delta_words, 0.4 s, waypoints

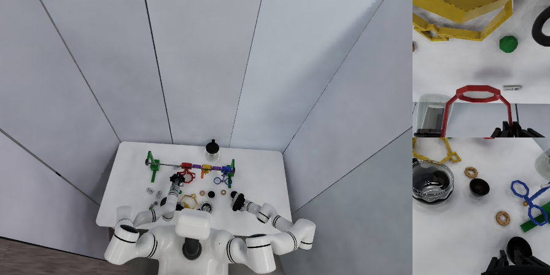R 213 1363 427, -30 83 48, 48 -31 82, 15. L -137 1308 568, 6 50 87, -100 0 7, 4. Camera 1409, 2 84 54, 100 -3 0

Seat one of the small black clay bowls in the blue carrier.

R left 6 down 8 away 8 tipaway 0 close 1 L right 1 down 3 away 3 tipaway 0 close 4
